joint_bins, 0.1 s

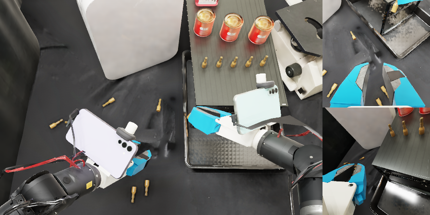R joints -10 65 -45 61 54 86, 329 -118 208, 60 59 -54, 35 -80 -49, 6. L joints -45 61 -51 2 45 124, 239 19 163, 45 -47 -76, -62 -78 11, 25. Camera 47 -20 886, 40 -1 -92, 1 -100 2

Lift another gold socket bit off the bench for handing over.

122 130 123 125 130 126 0 126 128 128 129 132 120 47
